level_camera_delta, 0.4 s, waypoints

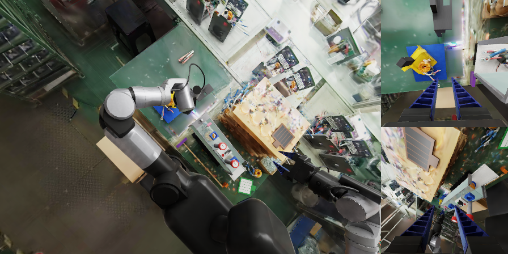R 516 646 -73, -20 88 44, -32 36 -87, 52. L 87 866 201, 12 99 8, 62 -1 -79, 35. Camera 1058, 15 98 10, 99 -16 0

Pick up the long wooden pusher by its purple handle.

R492492495503513514499 L481529458505497485501
